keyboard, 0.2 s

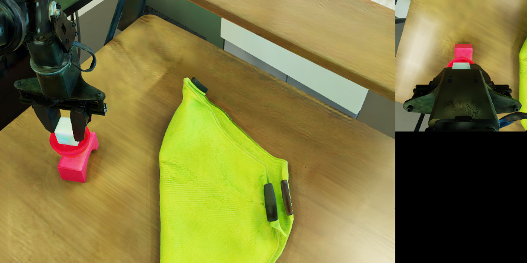R -149 477 372, -1 100 1, 98 1 -18, 23. Camera 555, 0 80 60, 100 0 0

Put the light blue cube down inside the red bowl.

> f2 w1 x8
